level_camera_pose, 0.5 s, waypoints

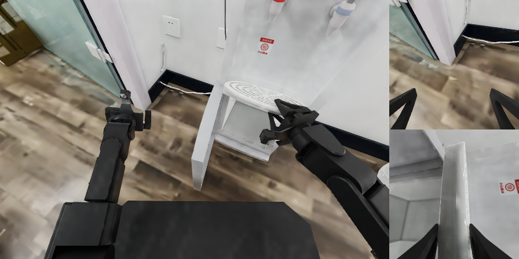R 221 386 296, -31 19 93, 11 -97 23, 40. L -234 521 387, -9 54 84, 99 15 0, 99. Base. Camera 827, -1 86 51, 100 1 0
R555596324469519593511403523040 L442630347491554584599515500099 B500500500

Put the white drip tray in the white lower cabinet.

R554596321468518593510403522033
